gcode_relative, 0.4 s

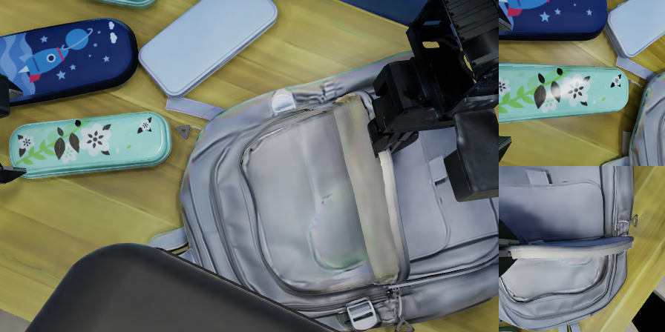R 351 -60 204, -33 6 -94, -53 81 24, 6. L 187 363 75, 25 -41 -88, -86 -52 0, 97. Camera 156 14 914, 15 7 -99, 43 -90 0

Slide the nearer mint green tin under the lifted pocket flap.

T1 G91 G1 X0.3 Y0.2 Z10.9 A0.0 B0.0 C0.0 S0.0
T2 G91 G1 X0.0 Y0.0 Z0.0 A0.0 B0.0 C0.0 S96.3
